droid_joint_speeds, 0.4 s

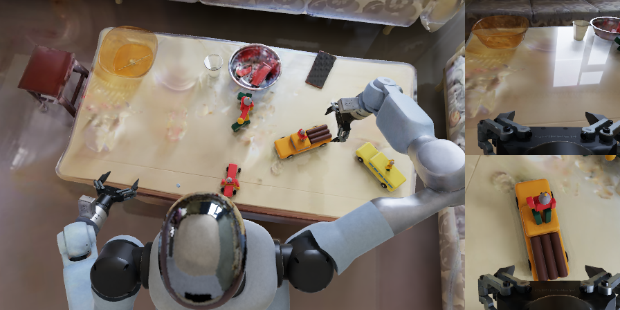R joints -118 -32 55 79 38 11 -54, 477 -409 118, 5 26 -97, 99 12 8, 103. L joints 111 -77 -71 -135 -18 33 39, 305 327 140, 79 -22 -58, -27 -96 1, 103. Camera -12 -42 1298, 31 -1 -95, -2 -100 0

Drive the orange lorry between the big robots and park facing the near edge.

[-0.16, -0.20, 0.04, -0.19, -0.05, 0.17, -0.05, 0.00, 0.00, 0.00, 0.00, 0.00, 0.00, 0.00, 0.00, 0.00]
